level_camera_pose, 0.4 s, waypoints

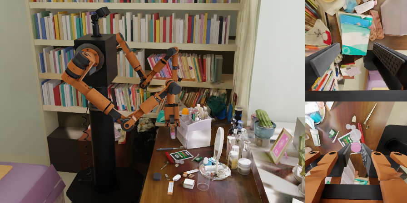R 120 786 1605, 8 99 15, -100 7 5, 24. L 167 720 2161, 2 100 0, -11 0 -99, 73. Camera 964, 0 34 94, 100 0 0
R530696651508599515400507505024 L542680790502600500489500401073

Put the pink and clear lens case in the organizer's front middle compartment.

R540679689515594531402518494000
